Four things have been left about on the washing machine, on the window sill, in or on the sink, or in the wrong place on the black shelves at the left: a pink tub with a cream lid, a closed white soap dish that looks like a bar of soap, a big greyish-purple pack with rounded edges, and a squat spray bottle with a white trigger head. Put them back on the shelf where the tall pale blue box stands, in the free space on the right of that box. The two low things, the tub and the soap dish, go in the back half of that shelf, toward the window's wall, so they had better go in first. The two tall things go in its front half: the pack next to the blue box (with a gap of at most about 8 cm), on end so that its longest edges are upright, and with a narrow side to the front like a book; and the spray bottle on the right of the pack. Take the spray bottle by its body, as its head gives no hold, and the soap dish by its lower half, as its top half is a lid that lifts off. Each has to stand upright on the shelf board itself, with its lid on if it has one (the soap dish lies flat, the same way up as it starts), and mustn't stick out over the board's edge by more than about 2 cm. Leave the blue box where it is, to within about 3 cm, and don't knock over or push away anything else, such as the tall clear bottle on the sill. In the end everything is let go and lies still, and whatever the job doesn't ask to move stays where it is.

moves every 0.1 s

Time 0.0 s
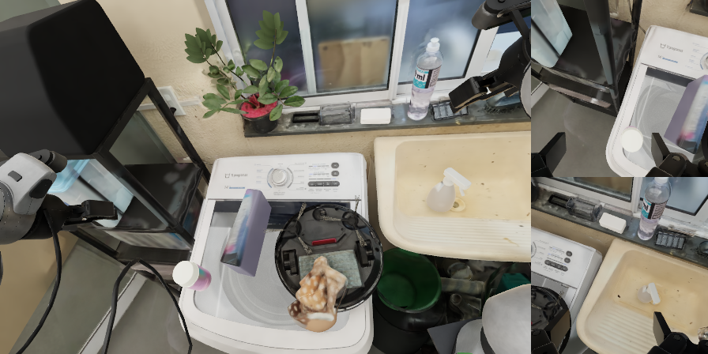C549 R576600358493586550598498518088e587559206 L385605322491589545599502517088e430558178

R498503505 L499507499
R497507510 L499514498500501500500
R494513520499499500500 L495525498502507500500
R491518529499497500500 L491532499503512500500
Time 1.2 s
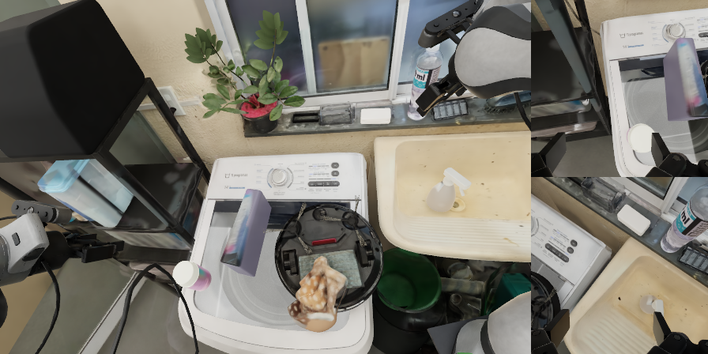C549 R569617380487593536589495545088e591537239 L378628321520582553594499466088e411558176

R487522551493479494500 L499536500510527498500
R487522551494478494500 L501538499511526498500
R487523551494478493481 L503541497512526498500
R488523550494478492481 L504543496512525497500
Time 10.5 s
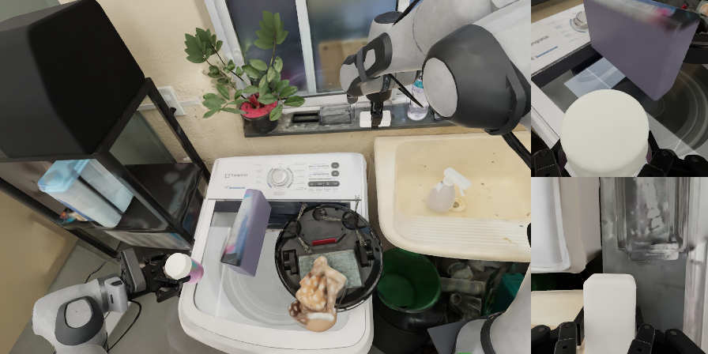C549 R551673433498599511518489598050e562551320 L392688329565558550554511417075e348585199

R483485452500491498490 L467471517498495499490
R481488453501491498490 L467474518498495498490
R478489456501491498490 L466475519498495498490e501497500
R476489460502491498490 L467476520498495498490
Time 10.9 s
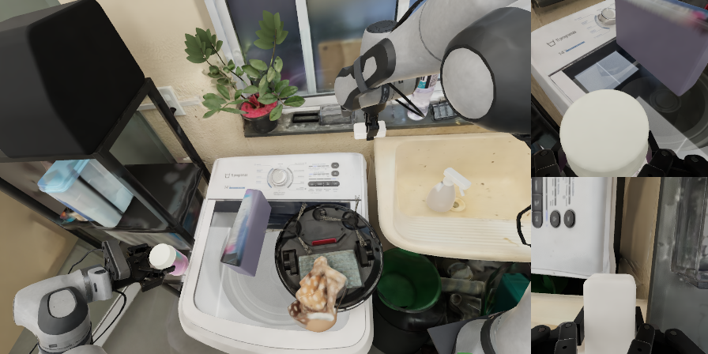C549 R544671419498600510508490599050e562545312 L380683335560560553559511420075e348584200

R473487464502492498490 L467475522499495497490
R470486467503493499490 L468475525499496497490
R468485470503494499490 L468474527499496497490
R467484472503495499490 L469474528499496497490
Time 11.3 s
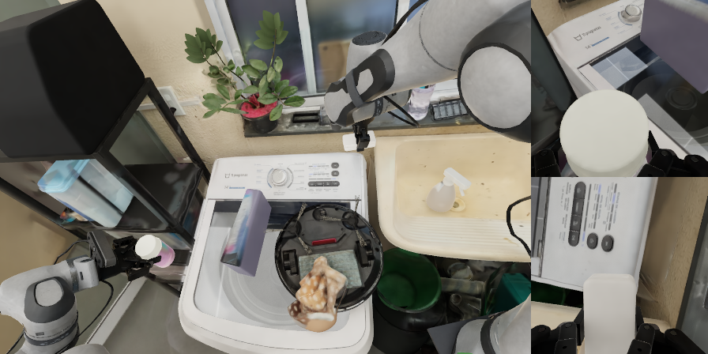C549 R533670408497599510498490600050e562541306 L368680342556561555564510424075e346584203

R465484475503496499490 L470474530499496497490
R464484477503496499490 L471474532499496496490
R464484479503497499490 L473474535500496496490
R463485480503497499490 L475475537500496496490
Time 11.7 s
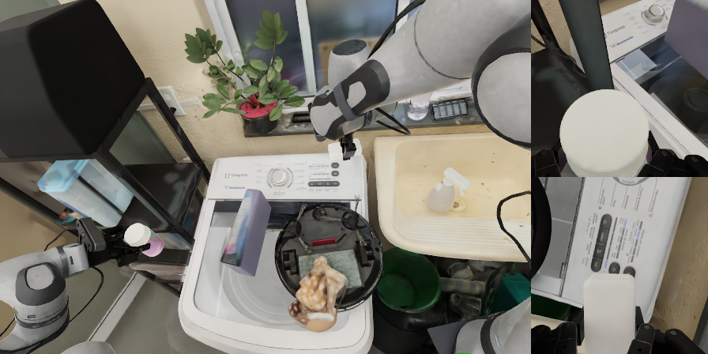C549 R521668399496599510492490599050e561539301 L358676351553562557568509427075e343584210

R463485481503497499490 L478476540500496496490
R463485481502497499490 L481476543500496496490
R463486481502497499490 L484477546500496496490
R463486481502497499490 L487478547500495496490
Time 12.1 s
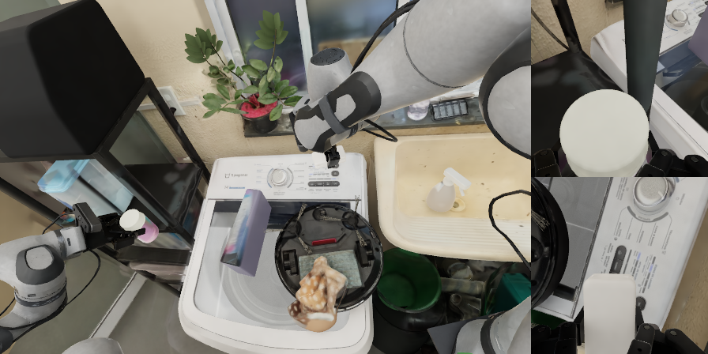C549 R508666392495599510486489598050e560538297 L352674364551563559571507430075e340584220

R463487481502497499490 L490481549501495496490
R463487481502497499490 L492484550501494497490
R463487481502497498490 L496487551502494497490
R462487482502497498490 L500488551502493497490e493508536
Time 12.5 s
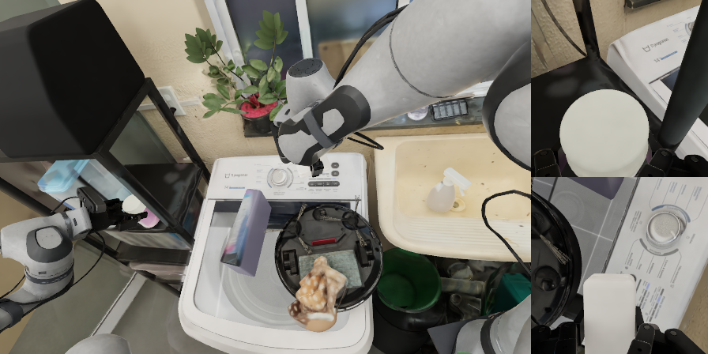C549 R495665385494599511479488597050e558538295 L351672378549562561575505434075e338586231

R462487483501497498490 L504488551502493497490
R461487484501497498490 L507489551502493497490
R459487486501498498490 L509490550502494498490
R458487488501498497490 L510490549502495498490
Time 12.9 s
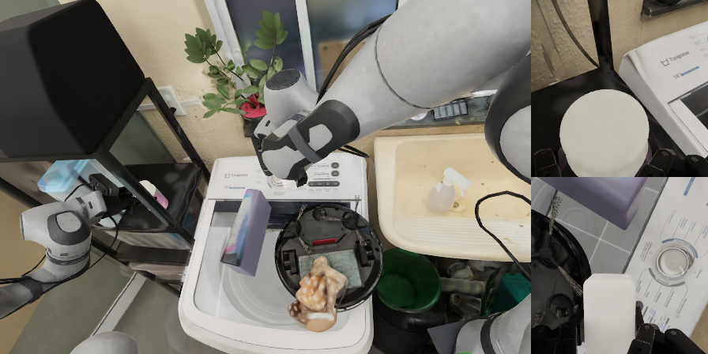C549 R483663377493599511473488596050e556538293 L355673392547561564579504438075e337588244

R457488489501498497490 L510489549501495498490
R455490492501498497490 L509488549501496499490
R453492494501498497490 L508488549500497499490
R452494495501498496490 L507487550499498499490
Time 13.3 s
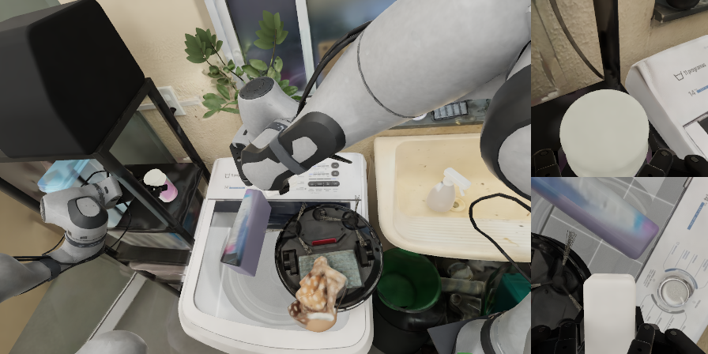C549 R470660370492599511468487594050e552538293 L361675405546562564580502440075e339590257

R451495497501498496490 L506488550499498499490
R450495498501499496490 L505488549498499499490
R449496499501499496490 L504492544498500499490
R448496499501499496490 L502496538498501499490
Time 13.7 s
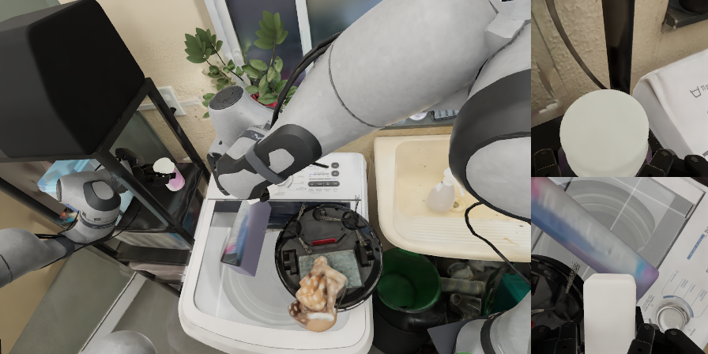C549 R457659365493599510463488592050e547541294 L365676418545563563580501440075e342592269

R447497500501499496490 L499501527
R447498500502499496490 L496506518498501499490
R447501500502499496490 L495508509
R447502499502499496490 L494510503
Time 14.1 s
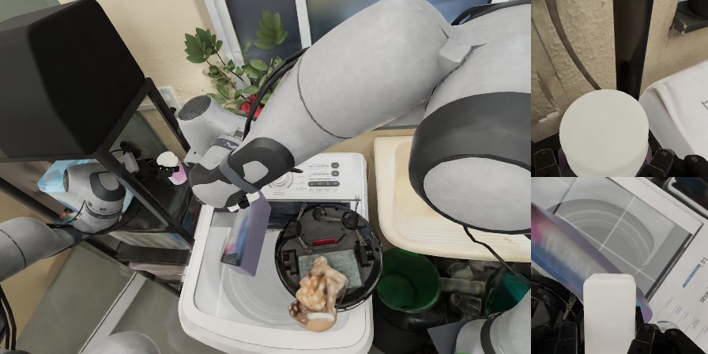C549 R443659361494599510458488590050e540545296 L366676425546564562580501440075e345594275

R447505498502499496490 L494509499
R448508497502500496490 L495509497
R450512496502500496490 L495509496
R451515494502500496490 L495509496
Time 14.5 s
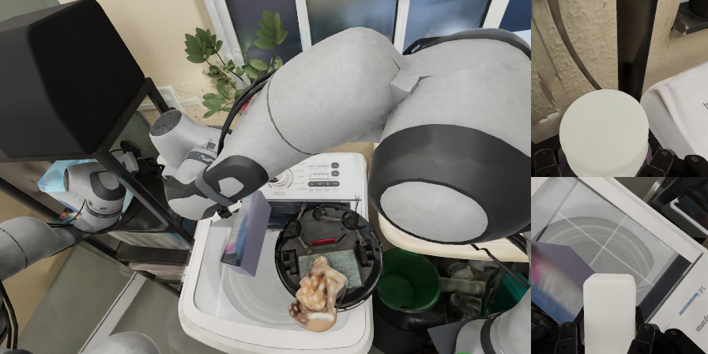C549 R430661356495599509454489588050e532552298 L366676426546563562580500441075e345594276

R455520493502499496490 L495509496499501500514
R457524491503499496490 L495509496499501500514
R462529491503500496490 L495509496499501500514
R465533491503500496490 L496505497499501500507
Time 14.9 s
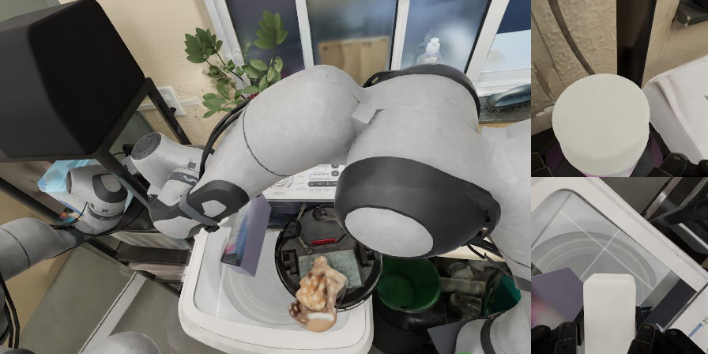C549 R420667350496599509451490586050e525558298 L366680424546565561580499441089e345595276

R470538493503501496490 L497494500
R474541496503501497490 L498488502
R478544499503501497490 L499488502
R480545502503501498490 L501490500
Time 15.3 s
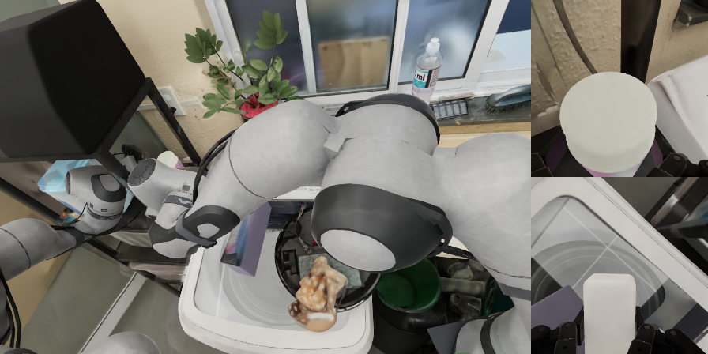C549 R414681344499600508448492585050e518567299 L364679425546564561580499440089e345596277

R481547506504502499490 L502493499
R482547508504502500490 L501497497
R484535510504502500490 L501499497
R486532512504502500490 L501501497
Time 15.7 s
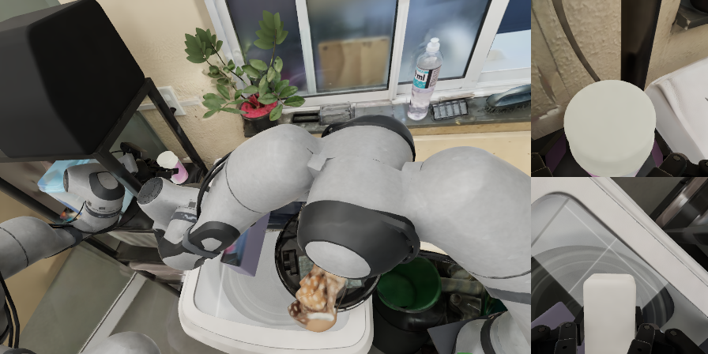C549 R412694342500600508447493584050e513575300 L364678425546564561580500440089e345595277

R486527513505503500490 L501502497
R487524514505503501490 L501502497
R488523514505503501490 L501502497
R490521514505503500490 L500502497
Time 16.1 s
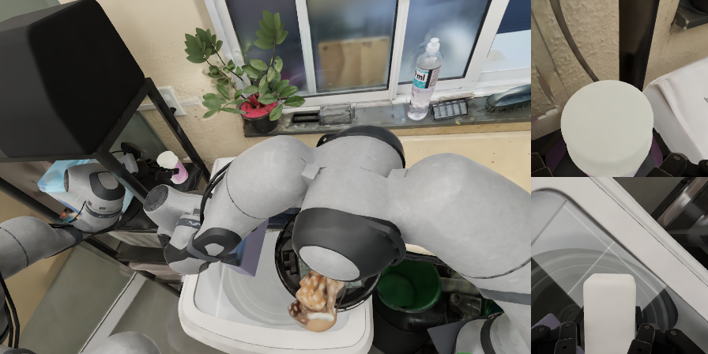C549 R411700342499600508447493584050e511579301 L365678425547564561580500440089e345595277

R491518514505503500490 L499501498
R491514514505502500490 L498501498
R491512514505502500490 L498500498
R491511515505502500490
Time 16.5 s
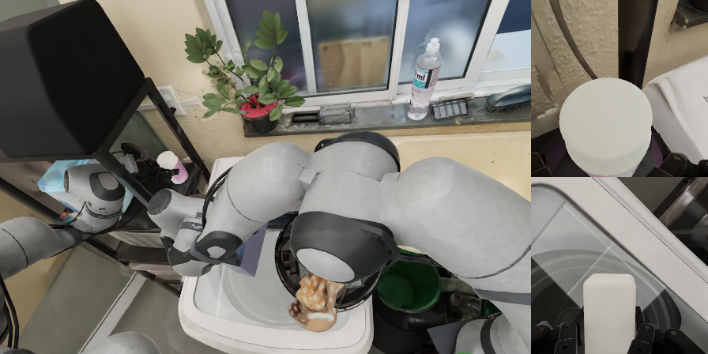C549 R411704342500600508447493584050e510582302 L365678425547564561580499440089e345594276

R492510515505502500490
R492509514505502500490
R493508514505502500490
R493508514505502500490
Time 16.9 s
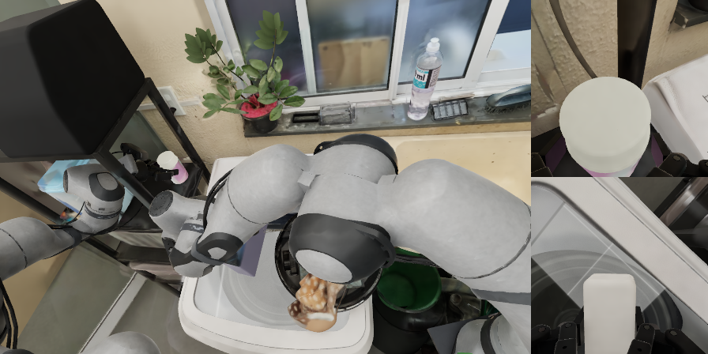C549 R410706343500600508447493584050e510583302 L365678424547565560580499439089e345594276

R493508515505502500490
R493506515505502500490
R493505515505502500490
R493504514505502500490
